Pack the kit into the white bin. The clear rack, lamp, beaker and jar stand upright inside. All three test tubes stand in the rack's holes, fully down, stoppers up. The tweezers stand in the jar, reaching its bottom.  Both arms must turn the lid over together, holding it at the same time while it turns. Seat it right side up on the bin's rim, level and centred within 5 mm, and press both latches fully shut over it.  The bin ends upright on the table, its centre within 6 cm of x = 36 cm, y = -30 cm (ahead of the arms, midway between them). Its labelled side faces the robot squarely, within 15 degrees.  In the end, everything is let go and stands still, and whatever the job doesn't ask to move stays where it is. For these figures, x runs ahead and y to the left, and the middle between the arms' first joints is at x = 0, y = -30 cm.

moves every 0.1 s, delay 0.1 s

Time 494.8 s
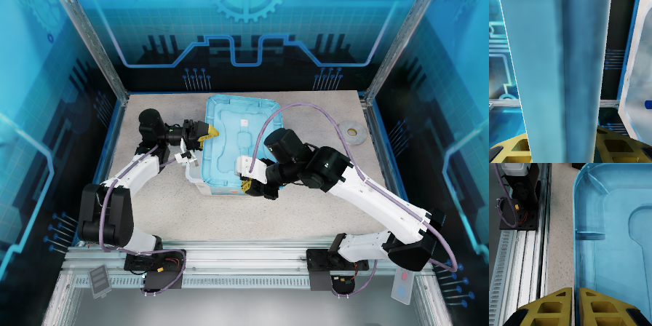C560 R501664325425566503497491600002 L477666362600496502504600495019

L500498500501500500494
L500498500501500500494
L500498500501500500504
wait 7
L500498500
L500498500
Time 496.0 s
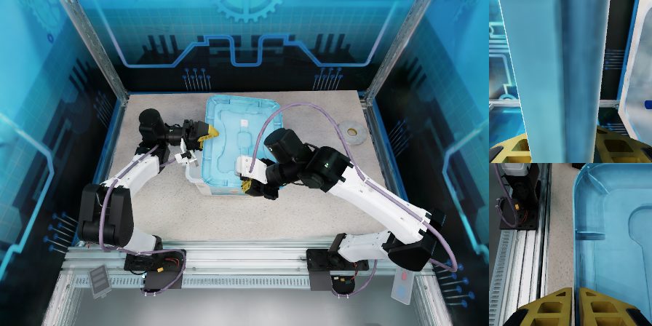C560 R501664325425567503497492600002 L477666362600496502504600495019

hold
L500498500
R500500500500501500523 L500498500
R500500500500501500523 L500498500
R500500500500501500517 L500498500
L500497500
L500497500
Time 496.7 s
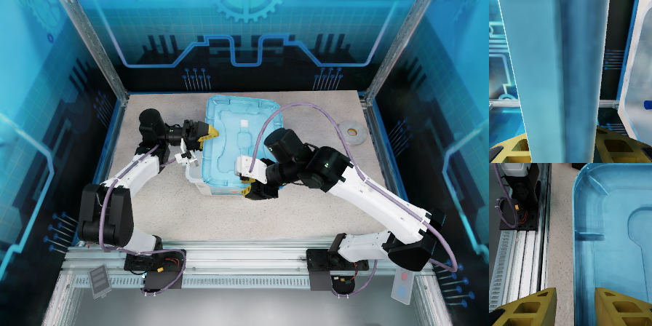C560 R501664325425566503497491600024 L477666362600497502504600495019

L500498500
R512486498503497498500
R523472496506494497500
R522465501514493500500
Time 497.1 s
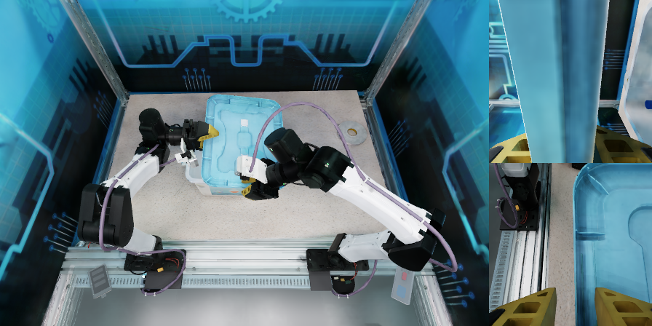C560 R501662325425566504497491600024 L477666362600497502504600495019

R516471506519493503500
R514489507521492503500
R514495511524492503500
R516499517528492504540
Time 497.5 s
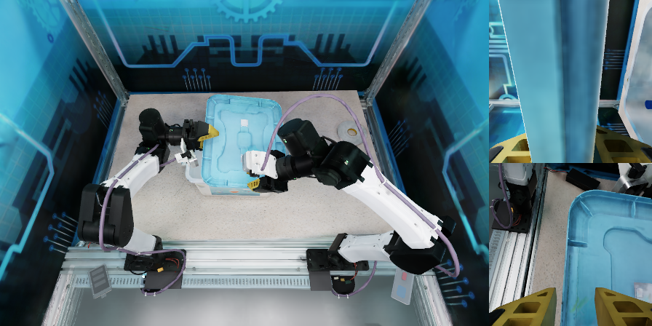C560 R505653326421561509492474596024 L477666362600497502504600495019

R515500521530492505540
R517500526531491506533
R517498527531490507513
R517496527532488507506
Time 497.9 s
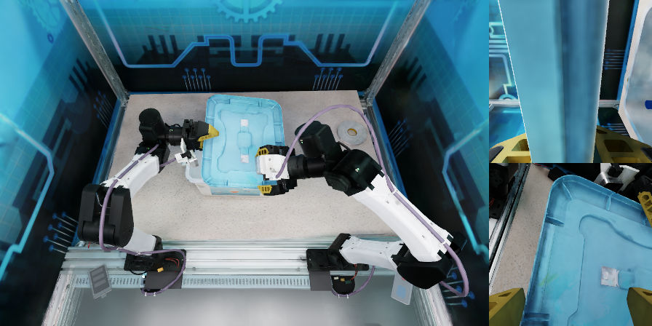C560 R512654333418554521490451587072 L477666362600497502504600495019

R516495524532486507500
R516493522532485507500
R517493521532485507500
R517493519532485507500
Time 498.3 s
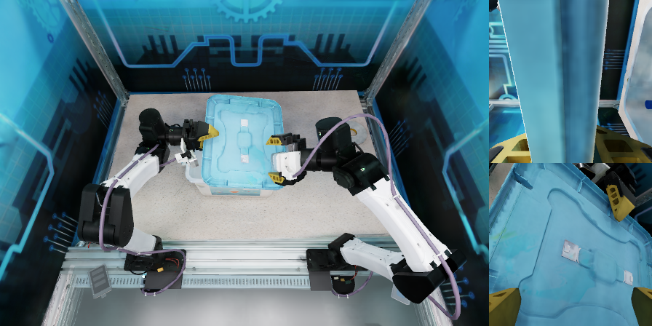C560 R519655343414542529489429570075 L477666362600497502504600495019

R517493518533485507500
R517492516533484507500
R517492516533484507500
R517494515532484506500
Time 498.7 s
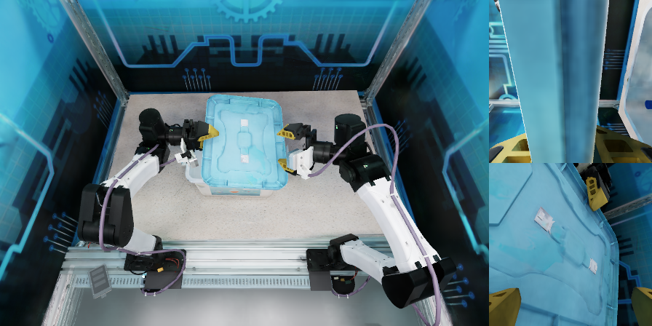C560 R527654352410528532489412546075 L477666362600497502504600495019

R516499516531485506500
R515505515530485506500
R515508514529486506500
R512506512526489506500
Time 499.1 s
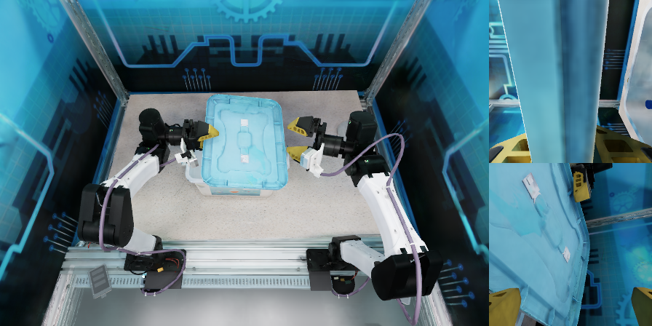C560 R533655359405514530492402519075 L477666362600496502504600496019

R510504510523493505500
R507506506519495504500
R506510504514496503500
R505516503510497502500
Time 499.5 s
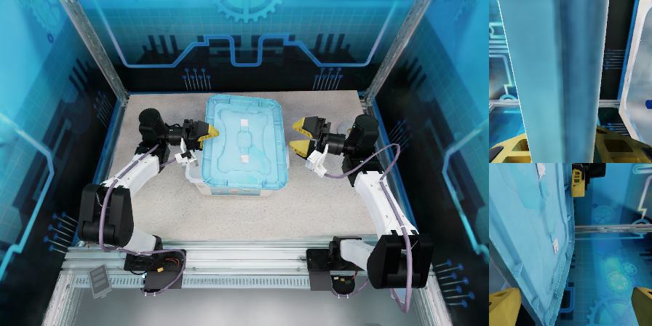C560 R537658362403503526496400496075 L477666362600496502504600496019

R504519502508497502500
R504520501507498502500
R504520501506498502500
R504521501501499501500
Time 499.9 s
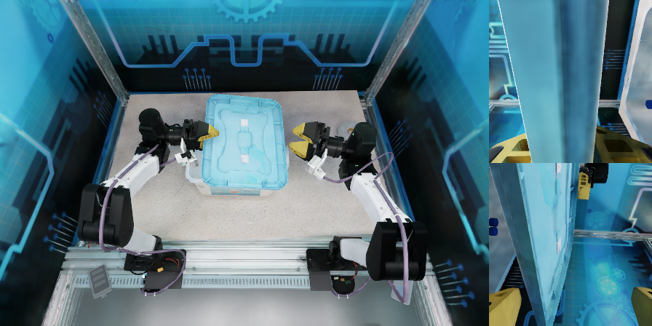C560 R537663363403498523498401486075 L477666362600496502504600496019

R503520502497500501500
R503520502494500500500
R503521503492501500500
R503522503490501500500
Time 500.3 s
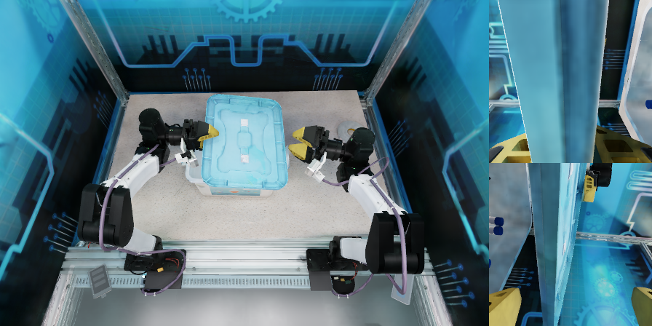C560 R537666363402497522499401483075 L477666362600496502504600496019

R504523503490501500500
R504523504490501500500
R504523504490501500500
R503521503490501500500
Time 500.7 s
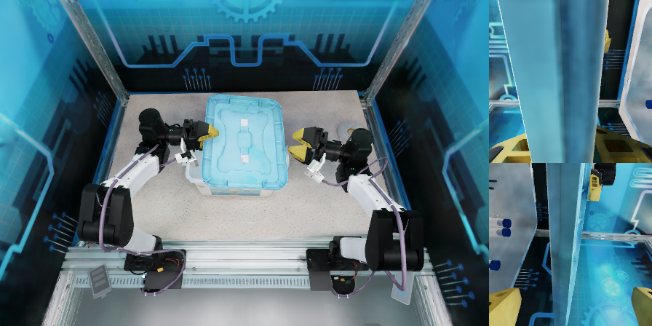C560 R537669363402498522499401487075 L477666362600496502504600496019

R503518502492501500500
R503515501493501500500
R503515501493501500500
R503514501493501500500
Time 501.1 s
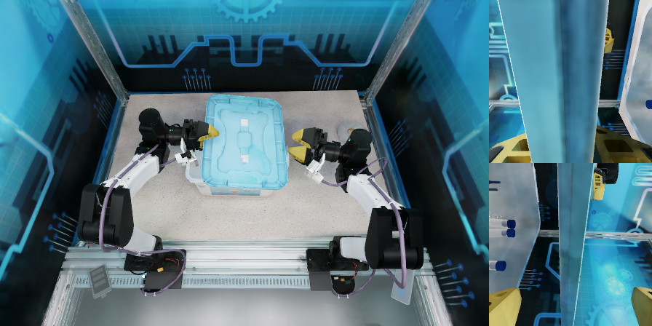C560 R538670364402498522499401489075 L477666362600496502504600496019

R503514501493501500500
R503512501494501500500
R501508501495501500500
R501505501497500500500
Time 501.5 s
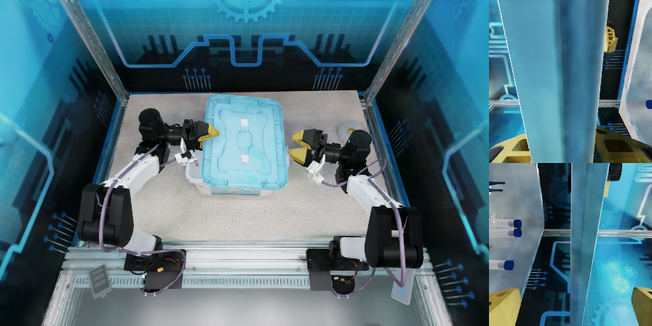C560 R538672364403499523499400492075 L477666362600496502504600496019

R500503500
hold
hold
hold
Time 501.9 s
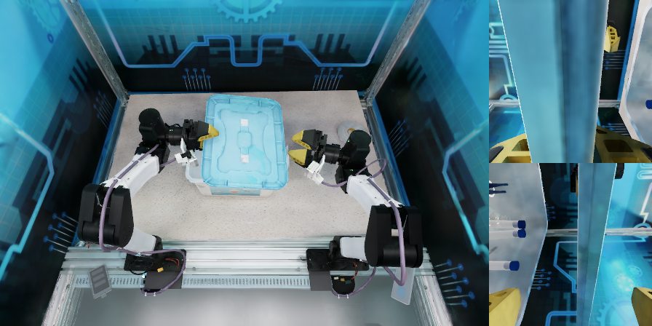C560 R538674364403500523499400495075 L477666362600496502504600496019

hold
R491494499500495500500
R481488499500490500500
R473487500501486500500
R470484502504485500500
